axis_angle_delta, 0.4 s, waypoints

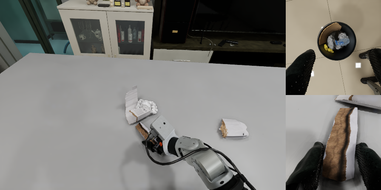R 305 4 11, 51 63 -58, 77 -63 -1, 39. L -166 390 -49, 6 36 -93, 99 -16 1, 65. Camera 68 32 451, 72 0 -70, 4 -100 3

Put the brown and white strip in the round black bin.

right position: -0.7 -0.8 1.6; rotation: -0.16 -0.99 -0.01 0.1; gripper: 0.0
left position: 7.7 5.0 8.7; rotation: 0.55 -0.49 -0.68 27.5; gripper: 6.6
